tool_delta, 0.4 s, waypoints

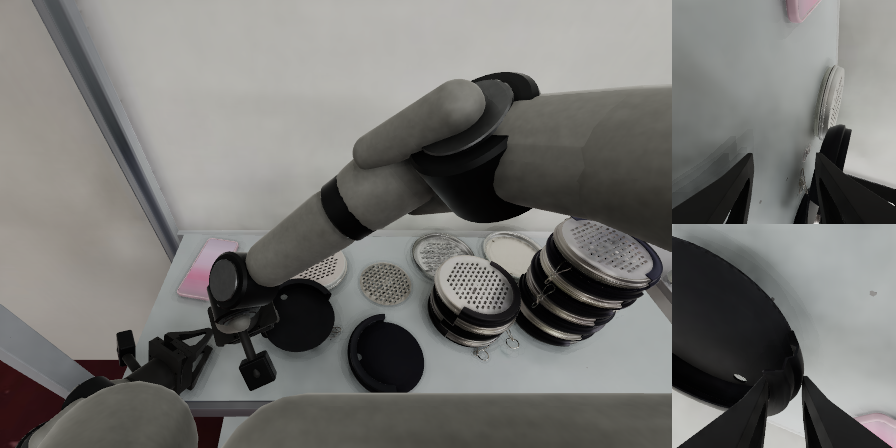R -125 553 304, 14 90 41, -91 28 -31, 21. L -222 584 274, 44 42 79, 20 -91 37, 39. Base. Camera 618, 2 71 71, 100 -2 0

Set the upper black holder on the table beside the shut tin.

R491511500490490472479 L500500500500500500501 B500500500
